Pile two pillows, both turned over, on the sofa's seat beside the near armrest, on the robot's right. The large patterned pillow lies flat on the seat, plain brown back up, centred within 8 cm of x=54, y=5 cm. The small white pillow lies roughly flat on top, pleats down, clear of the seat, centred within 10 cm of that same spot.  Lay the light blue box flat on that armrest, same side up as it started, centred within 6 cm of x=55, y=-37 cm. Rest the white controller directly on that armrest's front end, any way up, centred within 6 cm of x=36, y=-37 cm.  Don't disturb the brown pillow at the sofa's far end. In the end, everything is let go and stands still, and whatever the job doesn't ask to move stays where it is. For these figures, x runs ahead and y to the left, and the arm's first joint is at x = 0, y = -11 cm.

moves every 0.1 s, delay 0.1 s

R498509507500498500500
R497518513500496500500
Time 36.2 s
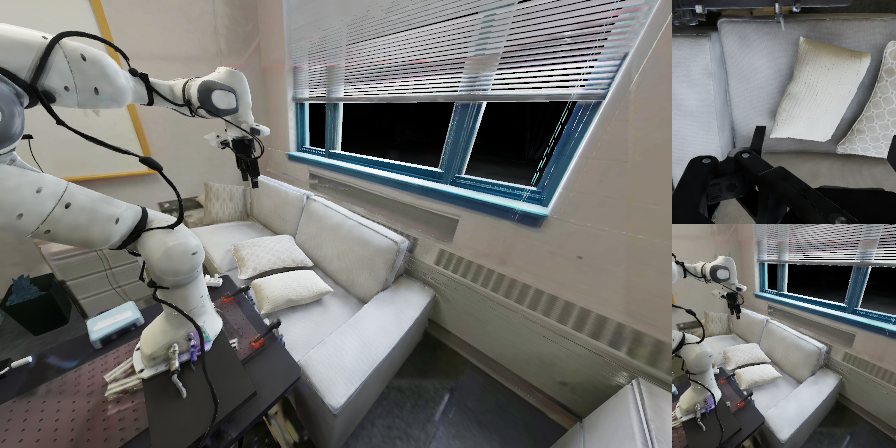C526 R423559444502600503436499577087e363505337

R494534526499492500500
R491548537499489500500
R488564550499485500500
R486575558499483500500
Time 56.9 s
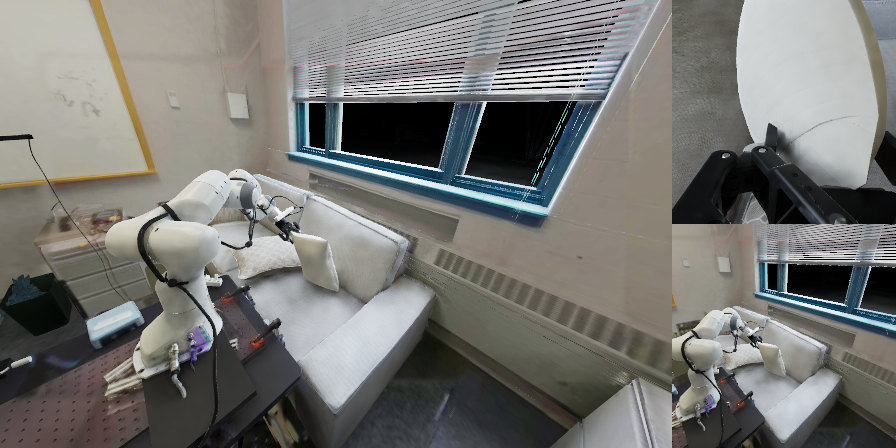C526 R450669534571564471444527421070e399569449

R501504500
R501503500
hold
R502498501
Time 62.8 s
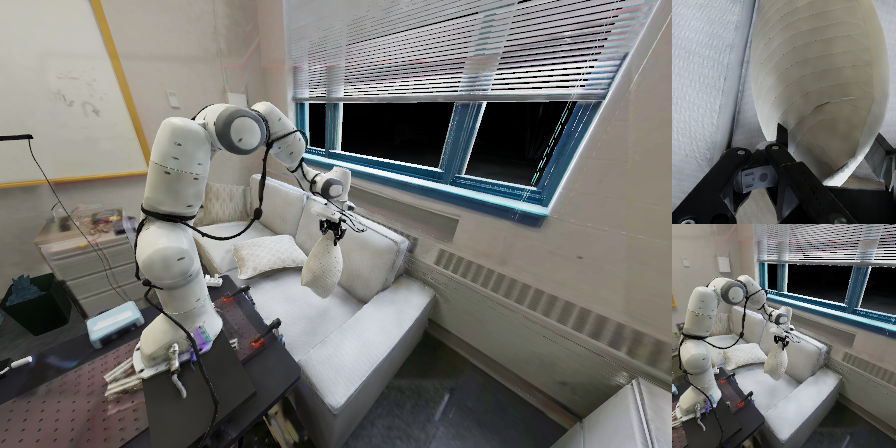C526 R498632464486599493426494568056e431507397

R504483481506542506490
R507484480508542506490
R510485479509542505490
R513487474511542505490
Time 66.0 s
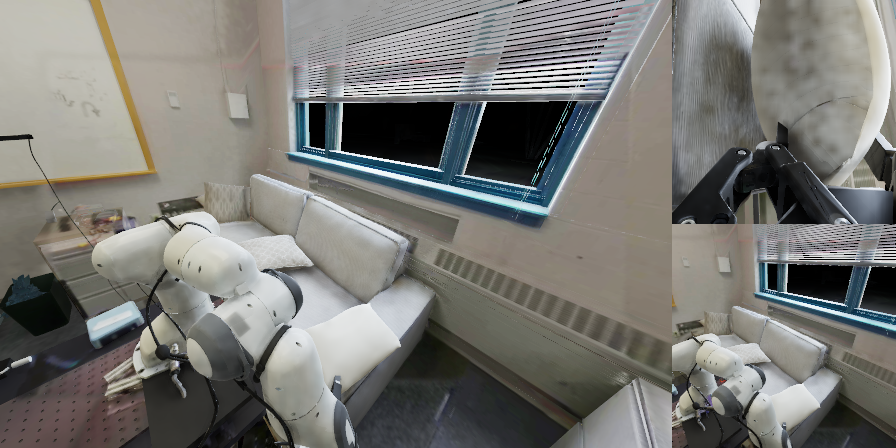C526 R507707359517516597527404511056e462587323

R519492501505501492490
R517493500504501493490
R514495498503501494490
R510497496501501495490
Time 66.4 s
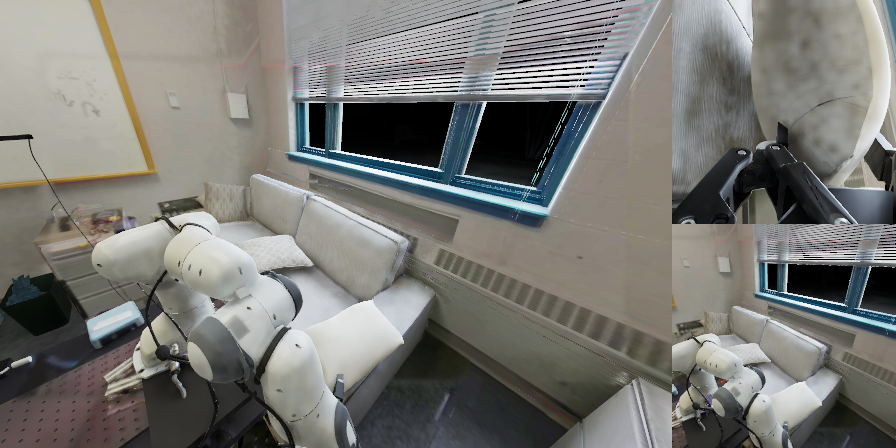C526 R510706360518511598523403507056e462589323

R506498496500501497490
R503498497
hold
hold
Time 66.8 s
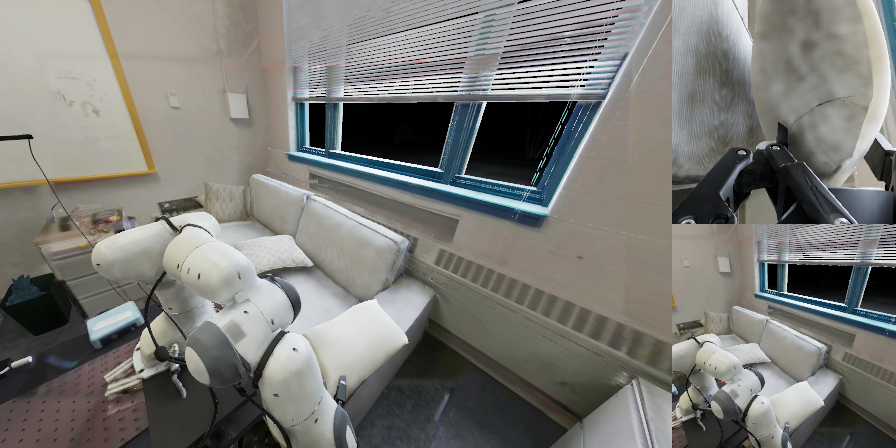C526 R512706358519510598520402507056e461590323

R499499502
R499499502
R499499502
R498499501
R498500501
R498500501
R498500501
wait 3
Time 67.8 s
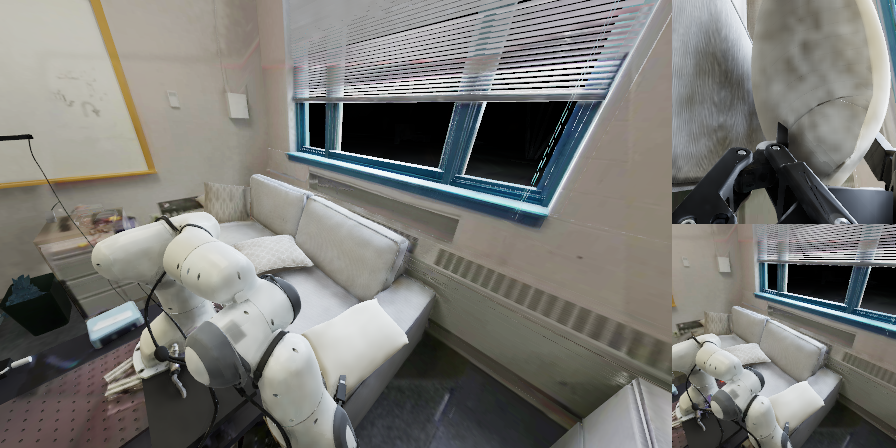C526 R511706359519510598520402506056e461590323

hold
hold
hold
hold
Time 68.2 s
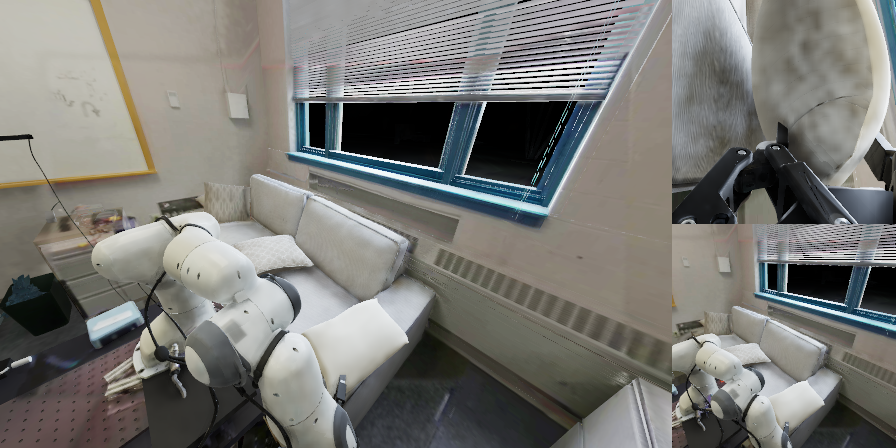C526 R512705359519510598520402506056e461590323

hold
hold
hold
hold
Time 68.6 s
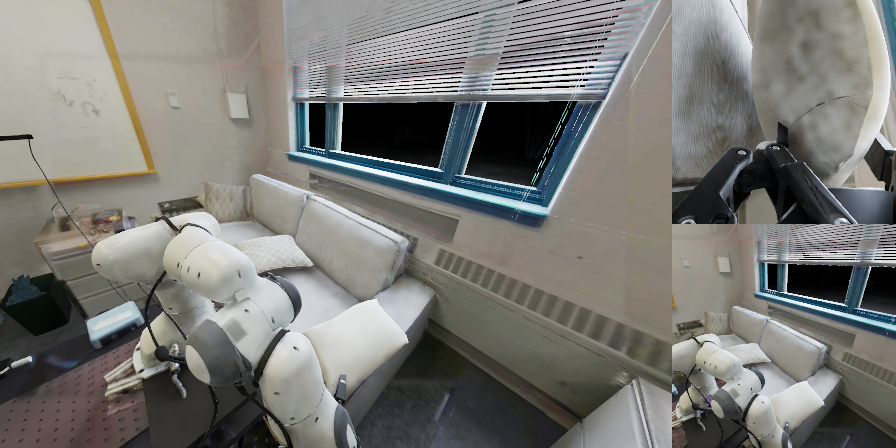C526 R511705359519511598521402507056e461590323

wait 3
R500506501
R499512502
R499512502
R499511502
R500509502
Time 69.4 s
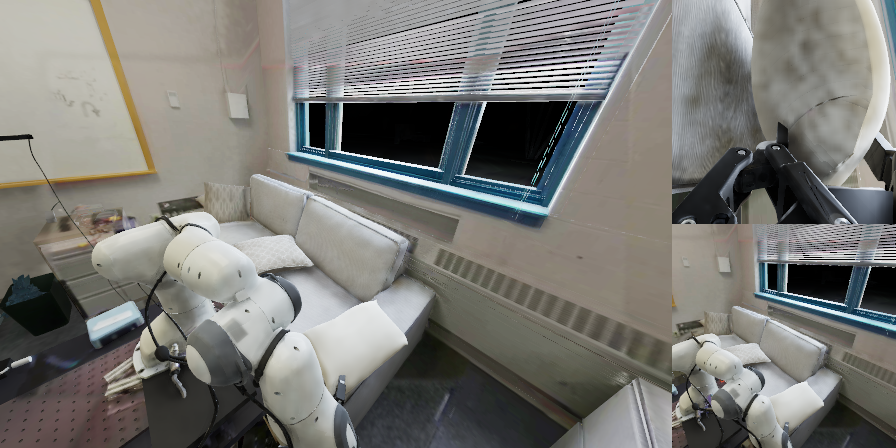C526 R511707359519512598521403508056e461590323

R501507501
R502505500
R503504500
R503501500
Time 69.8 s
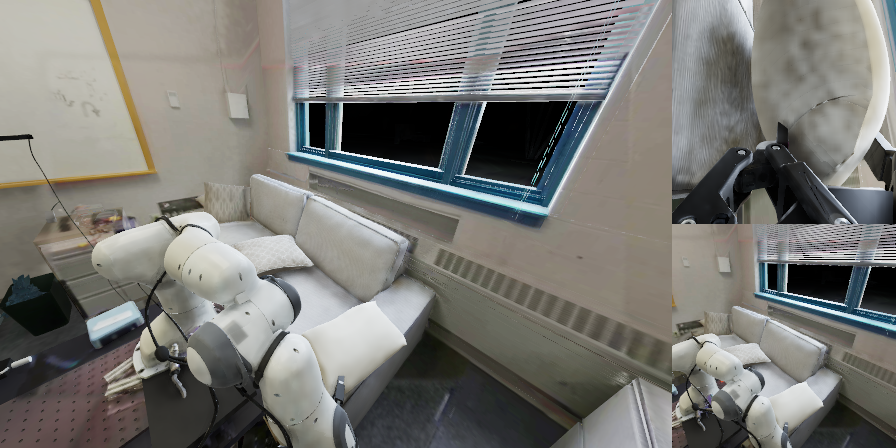C526 R510708359519512598521403508056e461591323

R502499500
R501498500
R501497500
R500497500
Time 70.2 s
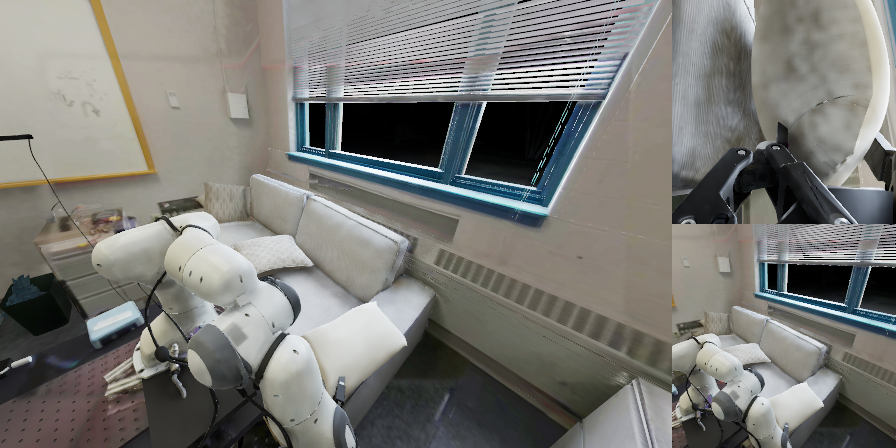C526 R511709359519512598520402508056e461593323

R500497500
R499497500
R499497499
R499498499
R499498499
hold
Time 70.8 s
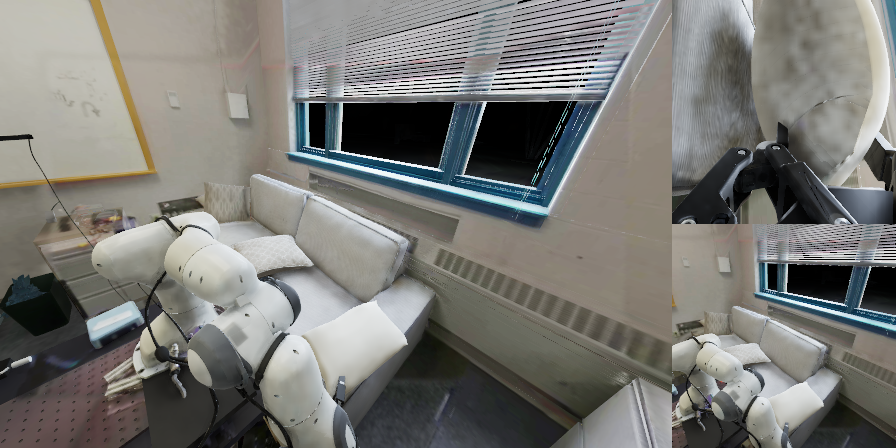C526 R511709360519511598520402507056e461593323

hold
R499499499500500500531
R499499500500500500531
R500499500500500500531
R500502500499500500523
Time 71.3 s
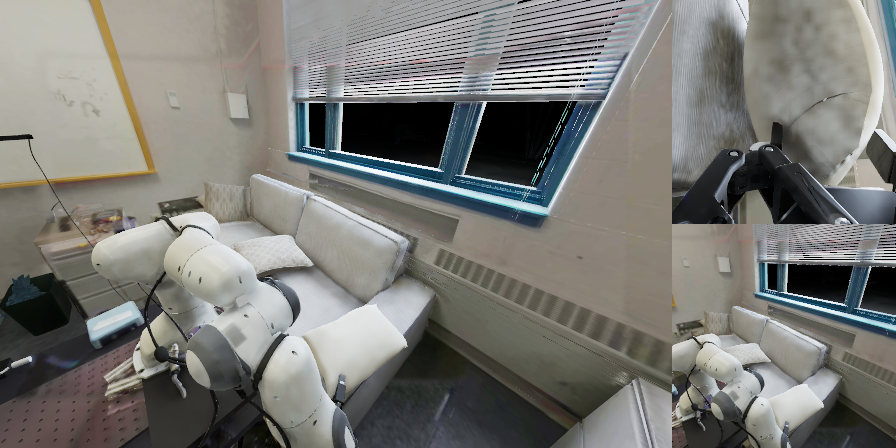C526 R511707359519509598520402505073e460593323

R500505499498500501514
R500505499
R500505500
R500505500
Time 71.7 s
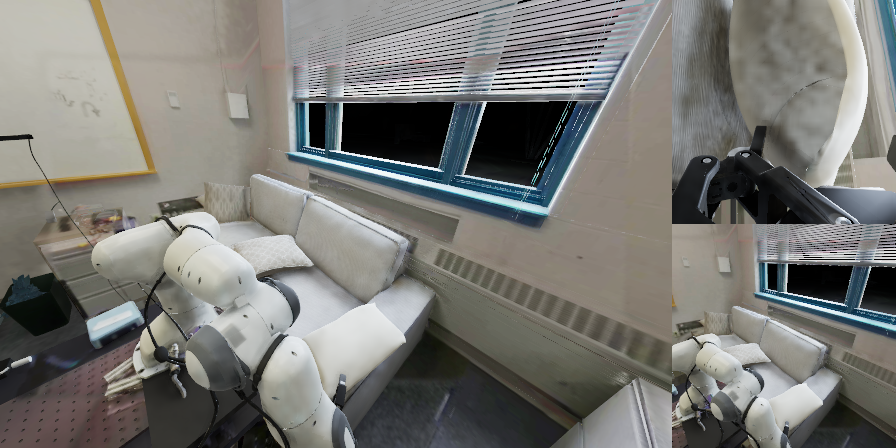C526 R511707359519509598520402505087e460593323

R499505500
R499504500
R499502501
R499501501
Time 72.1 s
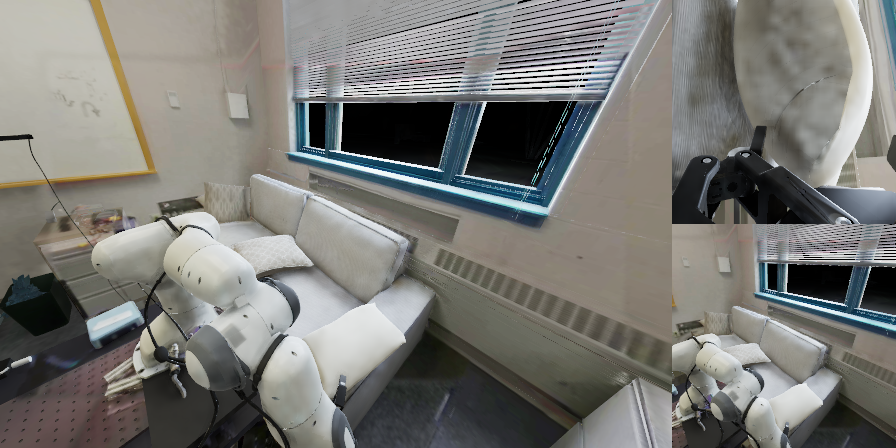C526 R511708359519510598520402506087e460593323

hold
R497501492498499500500
R495501482496499500500
R492501466493499501500
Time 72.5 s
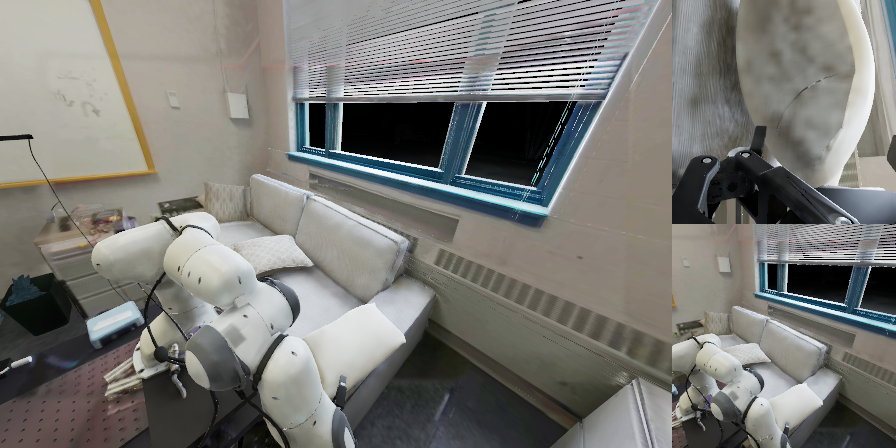C526 R511709358519511597521402507087e460592323

R490500451491499501500
R490498449491499501500
R491497453492499501500
R494497469495499501500
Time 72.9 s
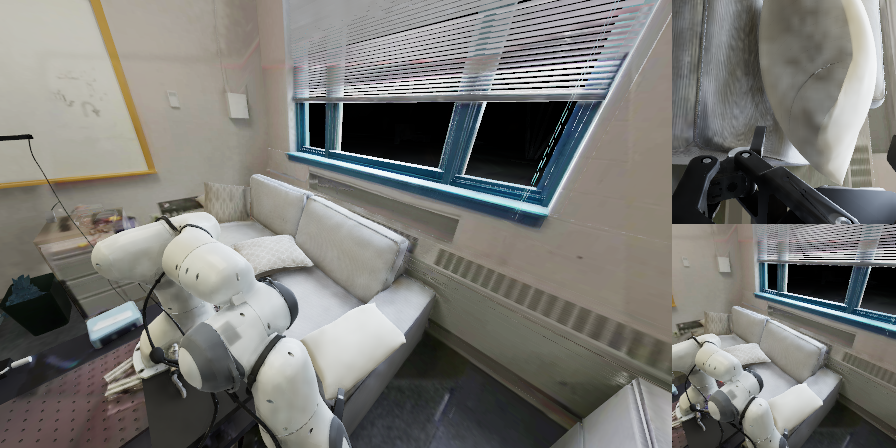C526 R509710347520519596522404515087e459590321

R496499484498498501500
R497500495
R498501499
R498501499
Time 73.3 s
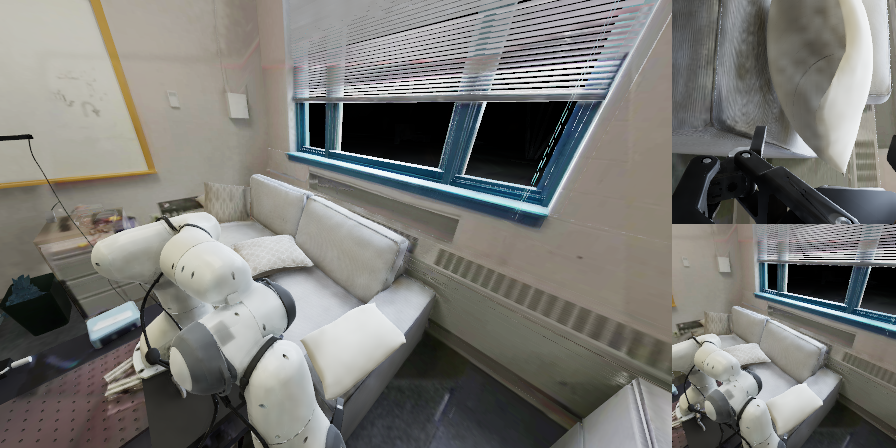C526 R508709341520522595523404517087e458589319

hold
hold
hold
hold
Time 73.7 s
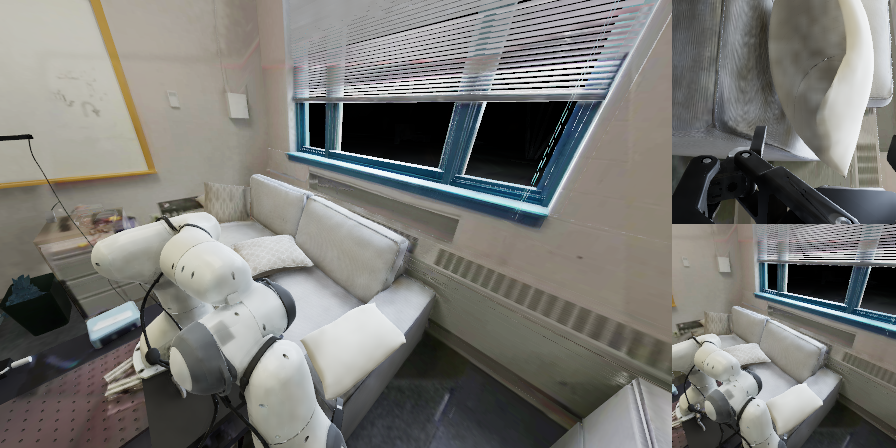C526 R508709341519523596523405519087e458589319

hold
hold
hold
hold
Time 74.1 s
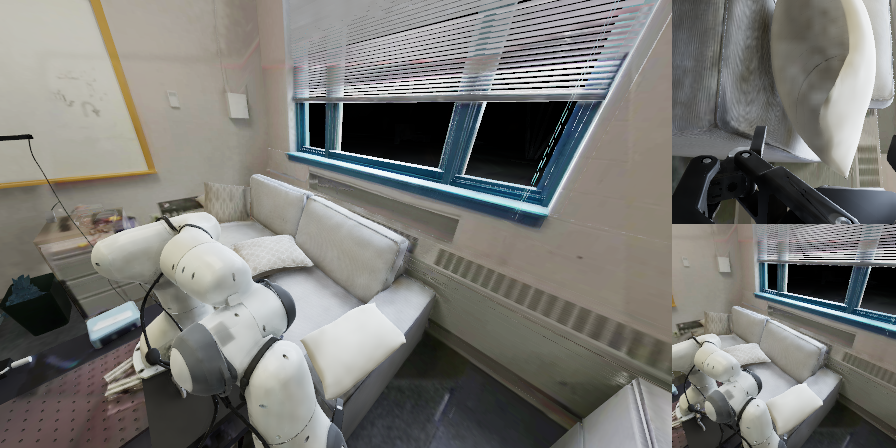C526 R508710341518523596523405519087e458589319

hold
R500498499
hold
hold
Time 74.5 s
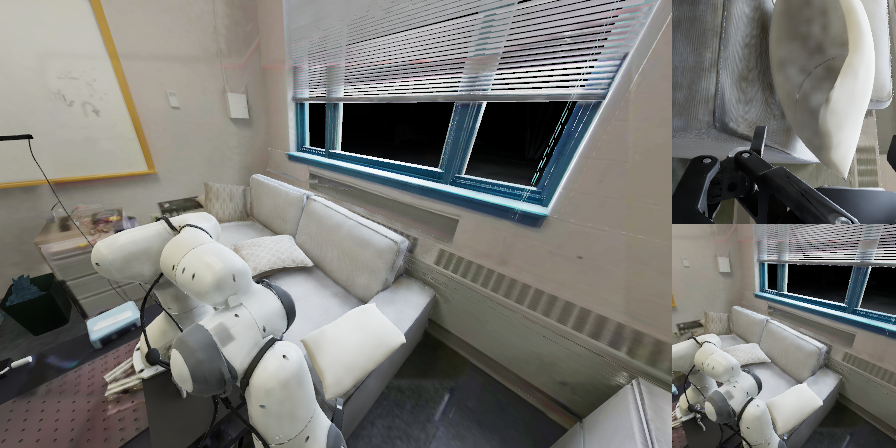C526 R508709341518522596523404518087e458590319

hold
R501489496498500501460
R501479492496499503460
R502460487493497507460
R501443483491495510460
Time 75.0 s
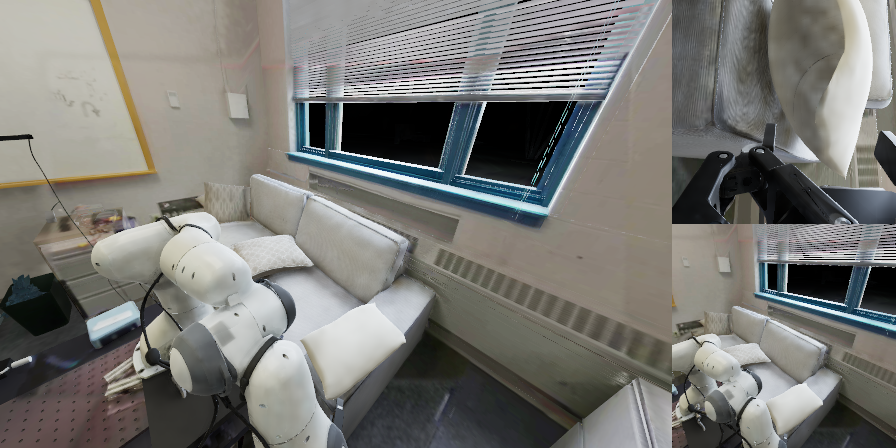C526 R508707339517524596524405519063e459585319

R500424498488491514460
R498411516486488516460
R495416550487486516460
R491427577488486514467
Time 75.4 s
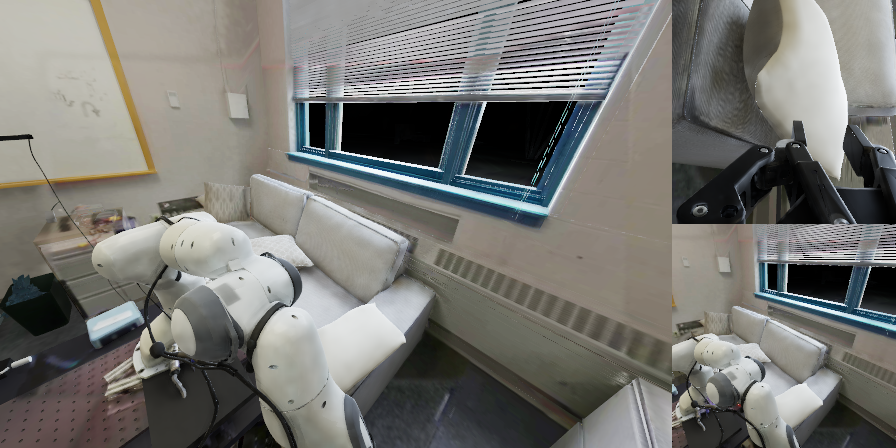C526 R511686338503534594534411531022e463567326

R486441595489486513477
R481452601489487512488
R479455598490488511500
R480454594490488510500
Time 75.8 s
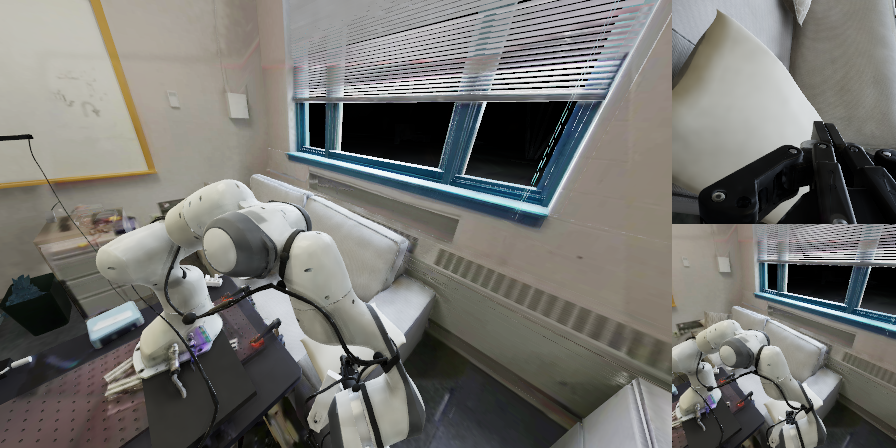C526 R512672362485539591539418541000e467548341

R479454591490488509500
R479454589490488508500
R474459589489488507500
R469463589489488506500
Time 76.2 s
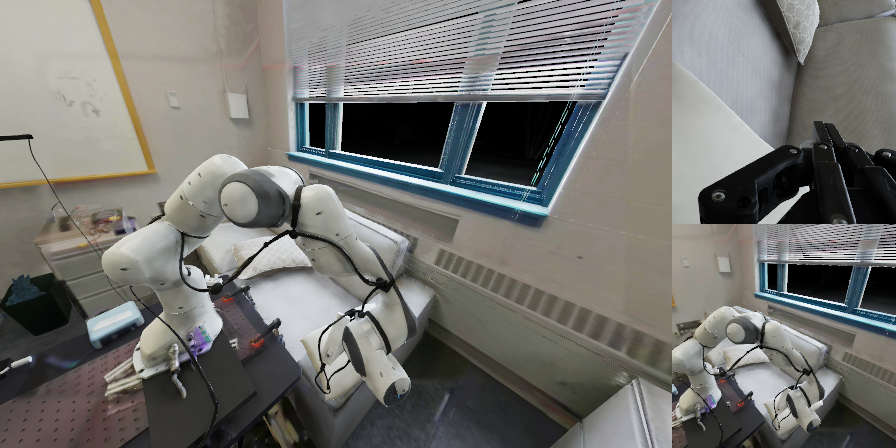C526 R509659391468541585540425552000e465534358

R459472587488487504500
R451478586488486503500
R441487581488486501500
R434493577488486499500
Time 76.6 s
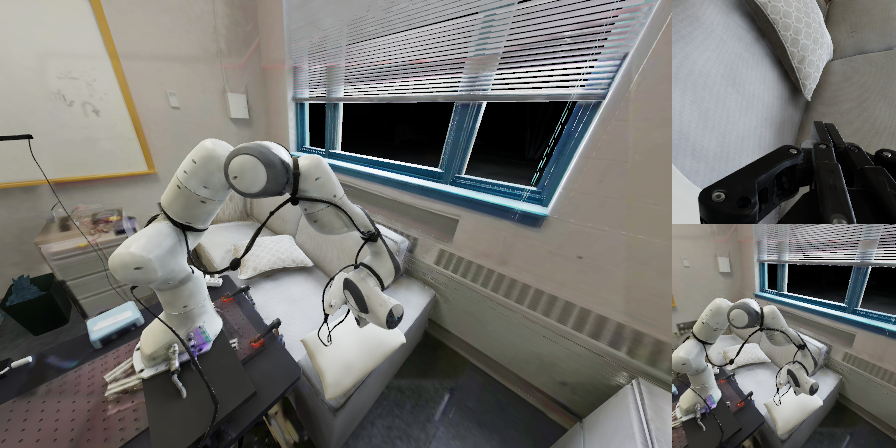C526 R499650422451546574535432565000e458523374

R427502569487486497500
R421508563487487495500
R417516555488487493500
R414520549489488492500
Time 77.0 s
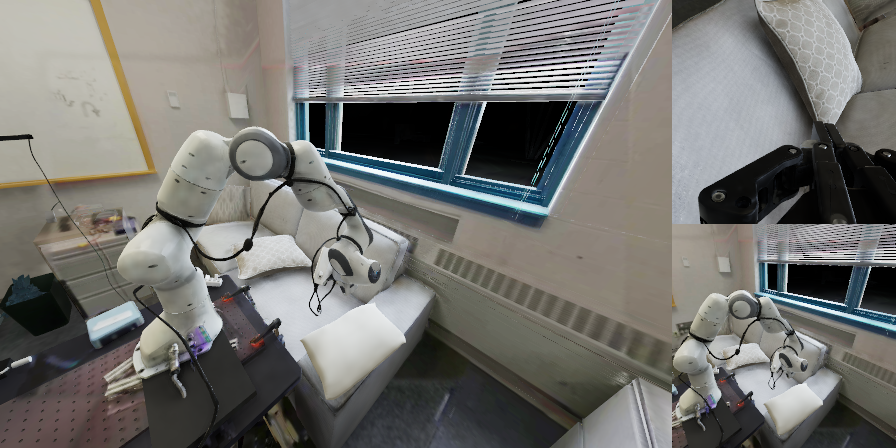C526 R478652445441554560523439576000e451518386

R412524544490489491500
R412526542490490490500
R413528540491490489500
R413528539491490489500
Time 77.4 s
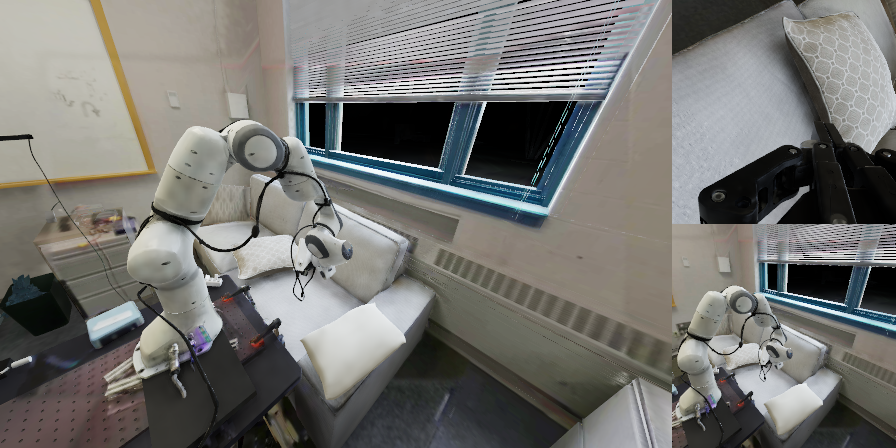C526 R456659460438561548509444582000e445516395

R414529538491490489500
R416530537491490489500
R417533537491490489500
R418536537491490489500
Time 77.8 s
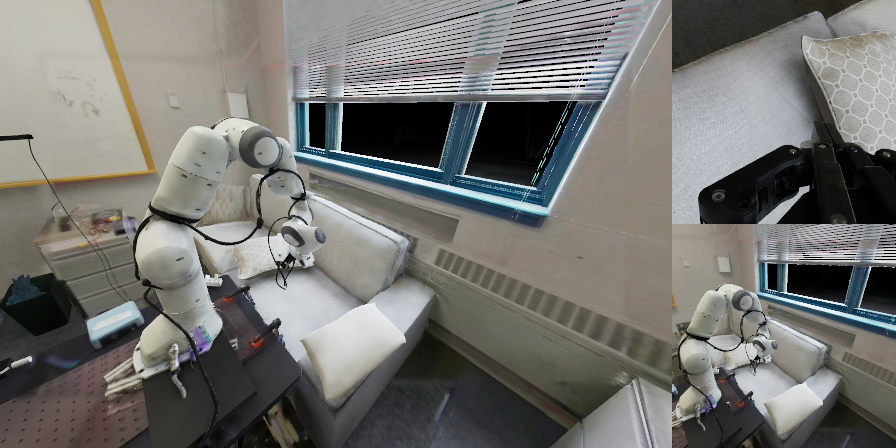C526 R430666474438570536494450587000e437516407

R419538538491490489500
R421539541491490490500
R422539544492490490500
R423541544492489490500
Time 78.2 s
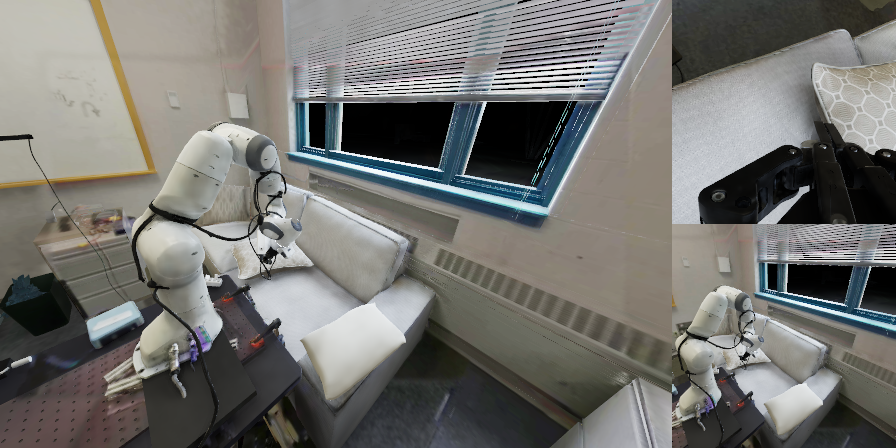C526 R404675487440577522479459589000e428522420

R424542545492489489500
R424542545492489489500
R426545545492489488500
R427548546493490487500
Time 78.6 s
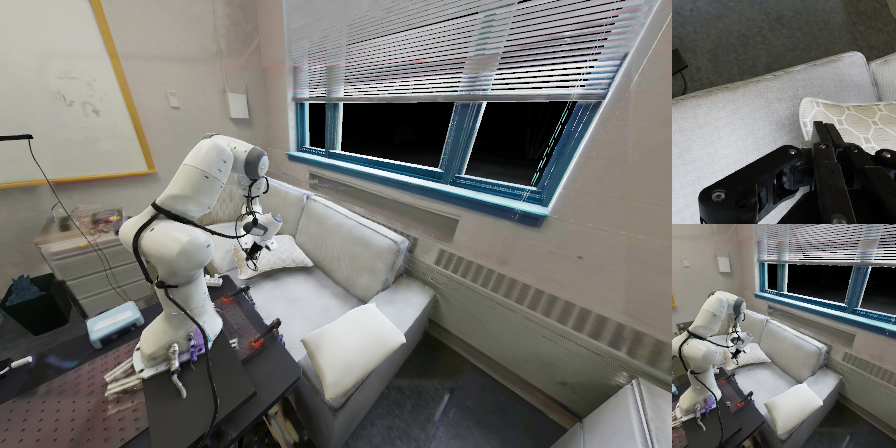C526 R379683500444583508465468588000e415532434

R430556544494493484500
R432563542495495481500
R435572539497498478500
R438578537499500476500
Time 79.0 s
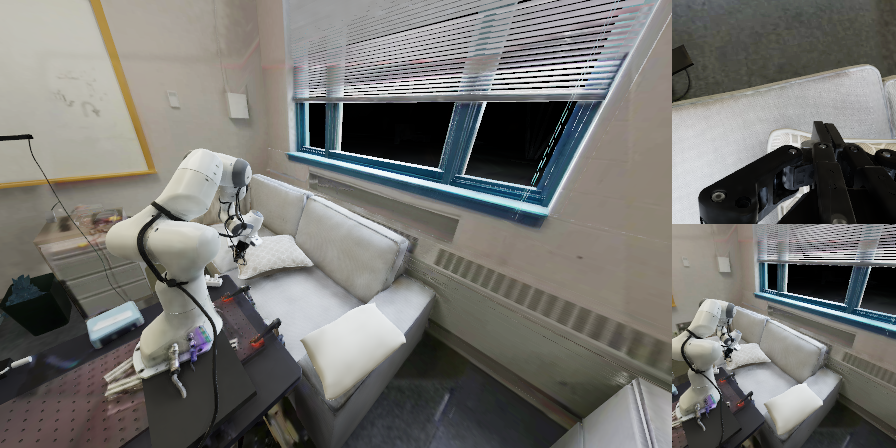C526 R356696512456590496455481587000e393546444

R451583533501501478500
R464585531502501481500
R485582526503501488500
R501577523502501493500
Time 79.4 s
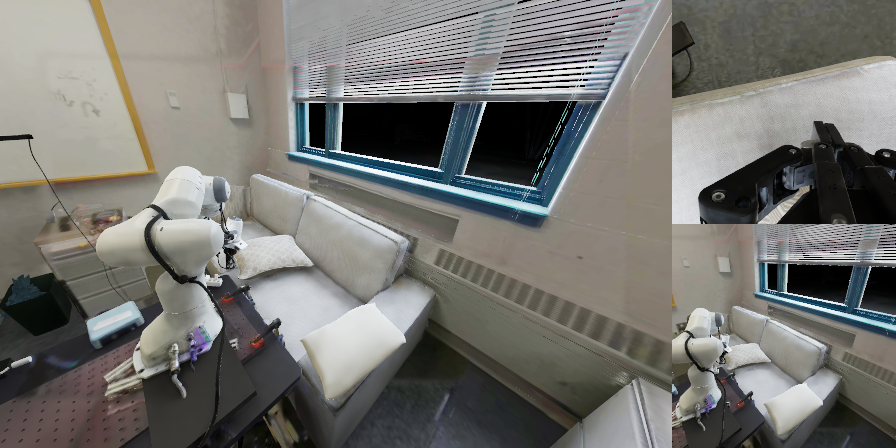C526 R340717519474596494453492588000e372567445

R510564519502500497500
R512552517
R506533514
R500517511
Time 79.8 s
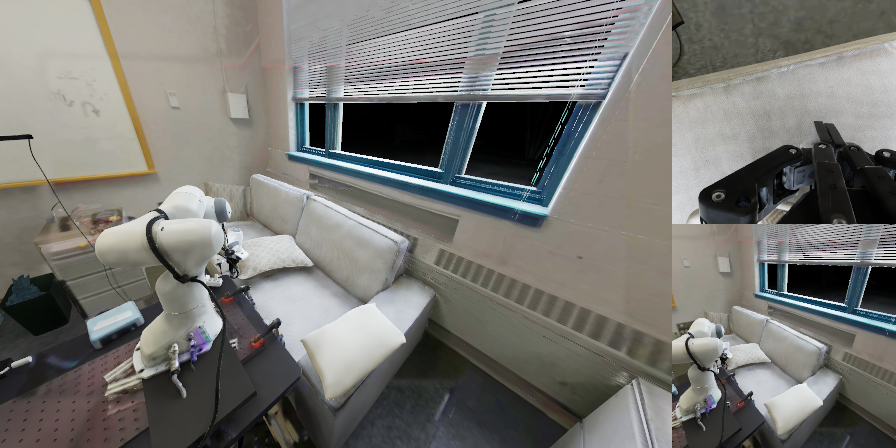C526 R343737522478598496453494588000e370588444

R497507508
R496501505
R497500503
hold
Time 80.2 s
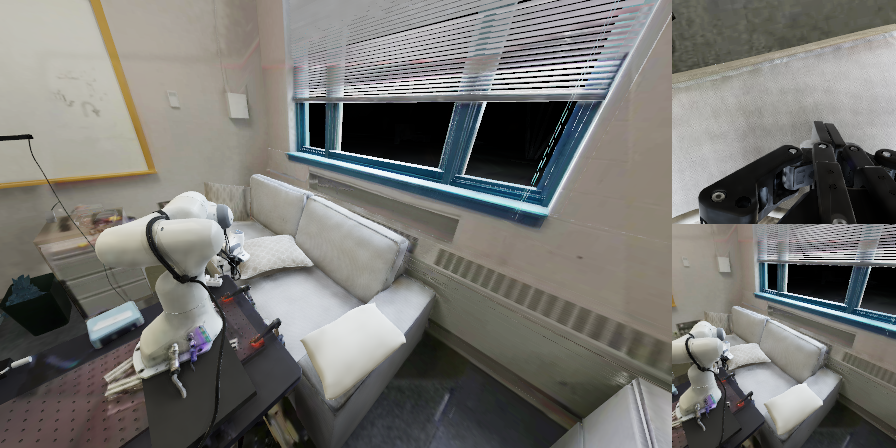C526 R342738524478597497453492588000e371594443

hold
R501502498
R501502498
hold
